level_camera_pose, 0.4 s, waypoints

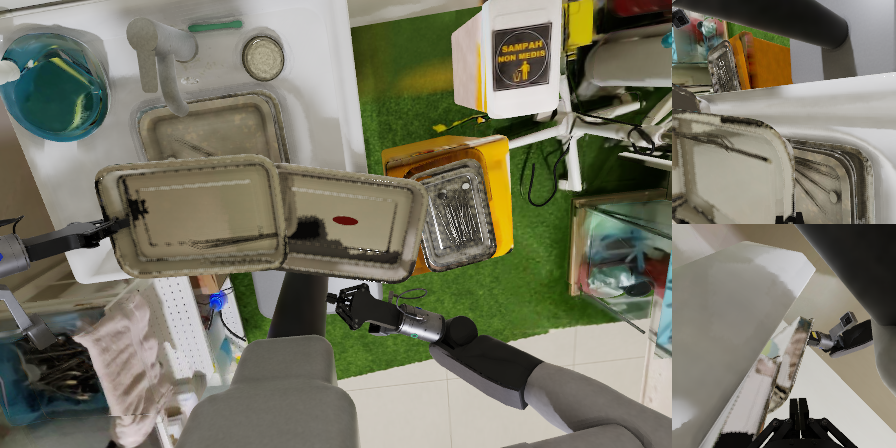R -15 658 -380, -95 0 31, -22 -70 -67, 0. L -374 630 -220, 65 76 5, -76 65 -5, 10. Camera 747, -1 94 -33, 100 1 0
R496665155405500531478430433000 L406658195565576505424565495010

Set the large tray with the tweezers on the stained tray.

L386663195564576510425565489000
